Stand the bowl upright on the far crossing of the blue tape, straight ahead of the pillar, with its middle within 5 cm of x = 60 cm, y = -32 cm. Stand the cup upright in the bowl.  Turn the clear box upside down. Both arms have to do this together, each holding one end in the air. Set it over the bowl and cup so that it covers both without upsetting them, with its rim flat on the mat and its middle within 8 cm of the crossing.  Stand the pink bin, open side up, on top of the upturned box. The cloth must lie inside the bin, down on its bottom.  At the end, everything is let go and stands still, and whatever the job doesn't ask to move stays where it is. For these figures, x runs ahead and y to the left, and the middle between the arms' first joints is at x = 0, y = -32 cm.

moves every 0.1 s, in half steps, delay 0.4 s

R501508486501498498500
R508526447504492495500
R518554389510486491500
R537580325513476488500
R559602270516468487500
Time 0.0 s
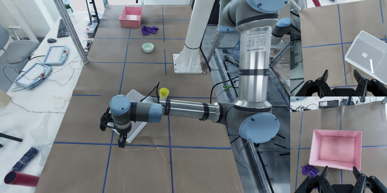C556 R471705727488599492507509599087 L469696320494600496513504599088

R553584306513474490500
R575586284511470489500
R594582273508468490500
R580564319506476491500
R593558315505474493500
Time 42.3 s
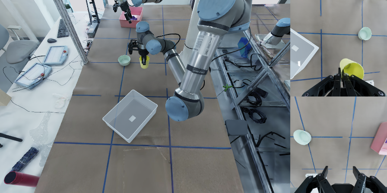C556 R463692601534594499504499600087 L493697460501599512504488599004

L362592648
L350594667
L348590678
L352584684
L360572685
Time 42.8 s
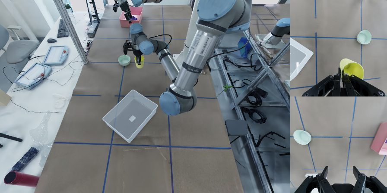C556 R463692601534594499504499600087 L479706473501599512504487599004

L374560678
L390546665
L408534644
L429524620
L449516590
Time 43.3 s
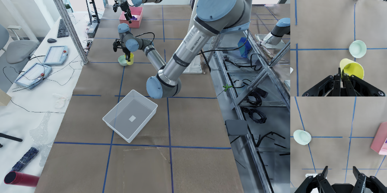C556 R463692601534594499504499600087 L455720501501599512504488599004

L470508559
L483504536
L494502521
L499502513
L501500509
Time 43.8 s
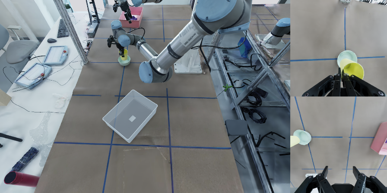C556 R463692601534594499504499600087 L444724517501599512504488599004

L503500508
L503500508
L502500505
hold
hold
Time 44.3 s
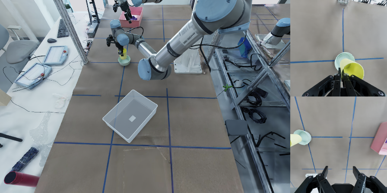C556 R463692601534594499504499600087 L443724519501599512504488599004

hold
hold
hold
L500512500
L501524503
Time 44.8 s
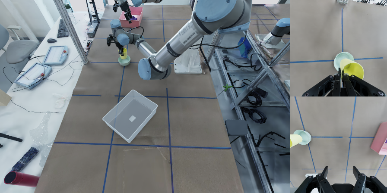C556 R463692601534594499504499600087 L444724520501599513504487599004

L503534503
L503532503
L502536505
L502538505
L500542504
L500546504
L501548503
L501548503
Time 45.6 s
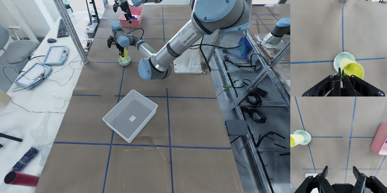C556 R463692601534594499504499600087 L444730520501599513504487599004

L501544503
L501538503
L501528503
L502520501
L500512500502500501531
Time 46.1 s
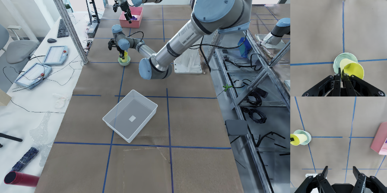C556 R463692601534594499504499600087 L444736521501599513504487599004

L500506500502500501531
L500504500500500500531
L501504498500500500531
L501504496500500500525
L501504496500500500508
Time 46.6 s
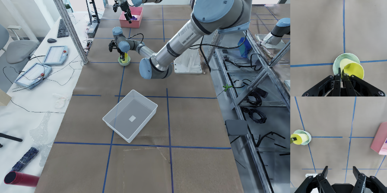C556 R463692601534594499504499600087 L444739521500599513504487599008

hold
hold
hold
hold
L499496502
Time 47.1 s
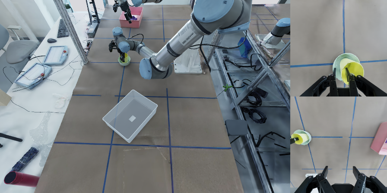C556 R463692601534594499504499600087 L444740521501599513504487599035

L499496502
hold
L499482497
L498464495
L498438478498506499517
L496416462498510499517
L495410442497518501540
L496412428497524501540
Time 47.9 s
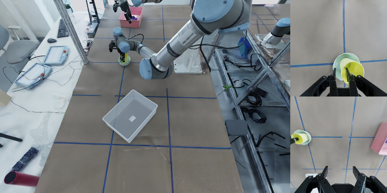C556 R463692601534594499504499600087 L445738521501599513504487599035

L498428428497526501540
L498444435497524501536
L498462452497518501528
L497478469498510499513
L497488481500506500510
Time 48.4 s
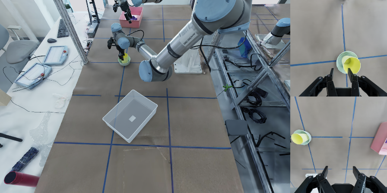C556 R463692601534594499504499600087 L444727514501599512512488598060

L497494490
L496496494
L498498495
L497498497
hold
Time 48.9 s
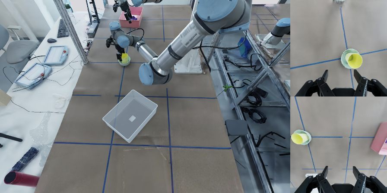C556 R463692601534594499504499600087 L445723509502599511520488597088

hold
hold
hold
hold
L496502490
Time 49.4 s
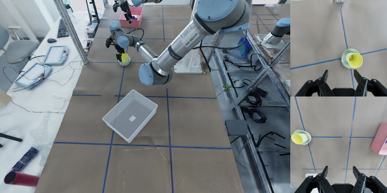C556 R463692601534594499504499600087 L444722508502599512520488597088

L482506458497504501500
L465512409496508500500
L444516349493514502500
L427518288490518503500
L418520229490524503500
L435514274493520502500
L438510239493522502500
L444506200492526499500
L459502256494520500500
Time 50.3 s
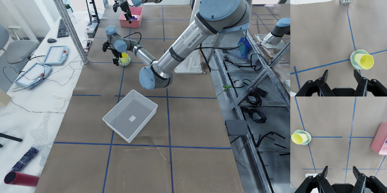C556 R463692601534594499504499600087 L435725484502600508527492596088

L465498213494524498500
L481496288496518499500
L488492242496520499500
L505488201498524499500
L507488253498520499500
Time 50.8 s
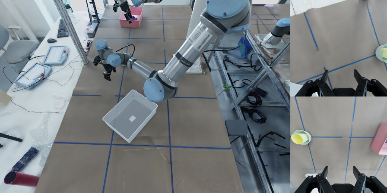C556 R463692601534594499504499600087 L427726444503600504538495592088

L524484221501522498500
L524488299501516498500
L539484270503518499500
L557480252503520499500
L549484300503516499500
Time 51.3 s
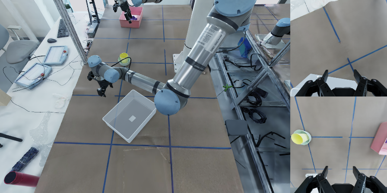C556 R463692601534594499504499600087 L427724405504600502548496588088

L564482291504518500500
L571482300504518500500
L576482308506518500500
L573484331504516501500
L559488373504512501500
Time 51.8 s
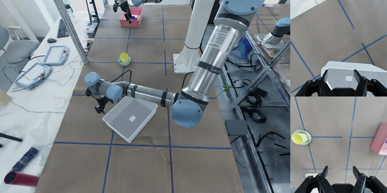C556 R463692601534594499504499600087 L434722371505600503556495583088

L541492417502508501500
L525496454
L513498477
L506498490
L502500494
